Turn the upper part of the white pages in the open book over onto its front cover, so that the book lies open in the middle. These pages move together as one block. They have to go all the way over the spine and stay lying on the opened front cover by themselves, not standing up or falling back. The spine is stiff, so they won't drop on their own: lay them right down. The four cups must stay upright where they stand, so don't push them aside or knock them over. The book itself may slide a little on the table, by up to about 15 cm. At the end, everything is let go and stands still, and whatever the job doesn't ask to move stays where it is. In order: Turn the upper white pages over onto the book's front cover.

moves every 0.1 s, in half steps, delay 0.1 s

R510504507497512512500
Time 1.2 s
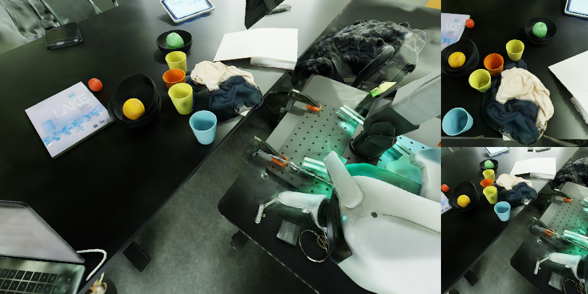C558 R515546359442567546560498580074

R522510517495522524500
R541520526493532533500
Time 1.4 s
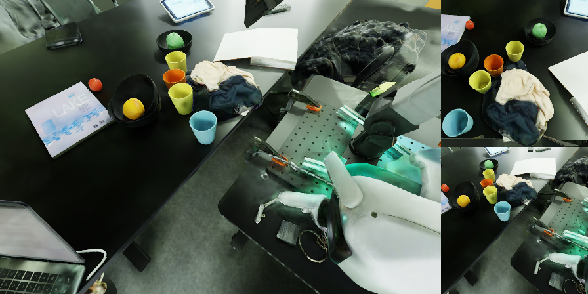C558 R515546359441565547562499579074

R552536531488536536500
R549544532485534539500
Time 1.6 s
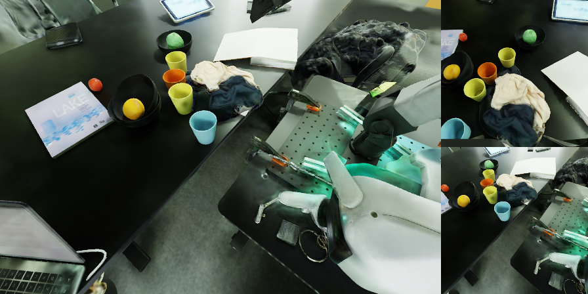C558 R519546362441560553569504572074

R543542533484532541500
R539542532486530544500
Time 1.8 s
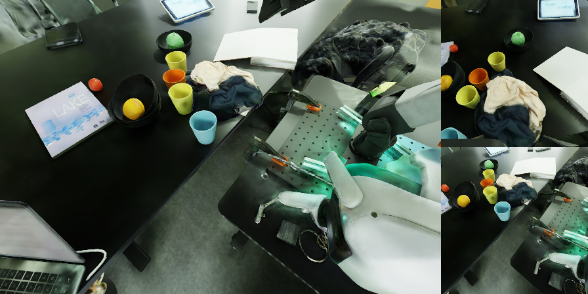C558 R525549365442556559576512564074

R536536533487530546500
R536538533487530546500
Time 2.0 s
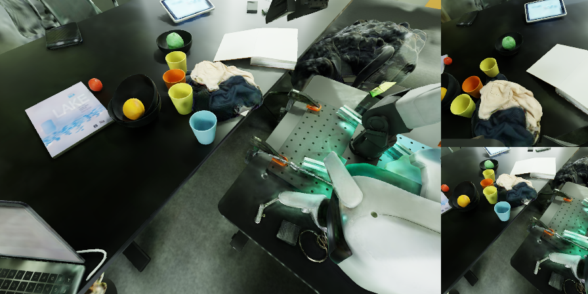C558 R529551369443552563581521555074

R536538533487530546500
R535538532489528547500
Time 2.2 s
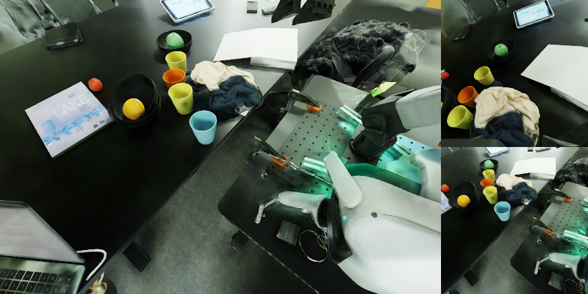C558 R534554372444547568583531546074

R535538531489528547500
R535538531489530547500
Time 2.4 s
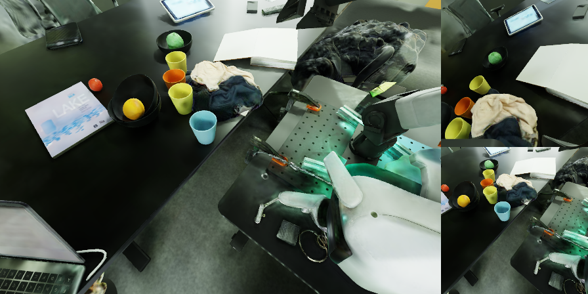C558 R538557376447543573583540538074

R535538532491530547500
R536538533491530547500
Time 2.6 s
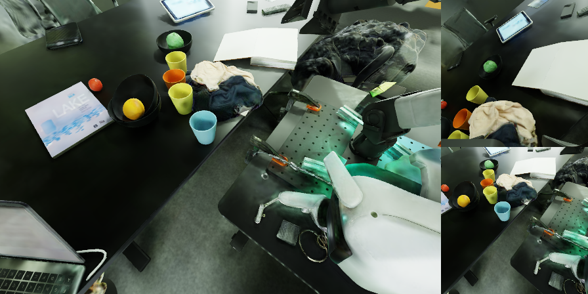C558 R542559379450539577582550529074

R538542535491530547500
R535548537489530547500
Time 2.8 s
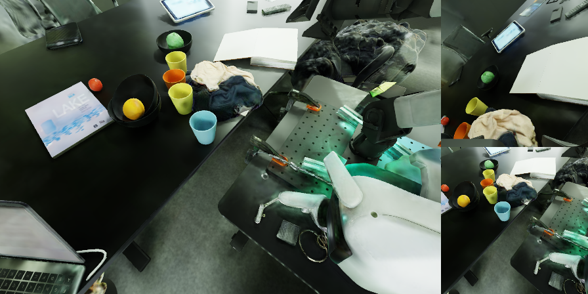C558 R546561382453534582579558521074

R536554535487530546500
R536554533488532549500
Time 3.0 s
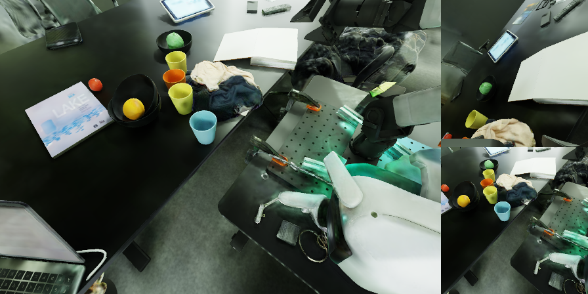C558 R549564385458531585574566512074

R538552534491532547500
R538550535491534547500
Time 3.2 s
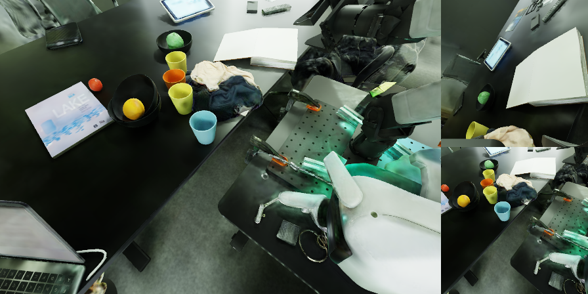C558 R553568389462530588567574504074

R542548537491536547500
R546546538493538546500
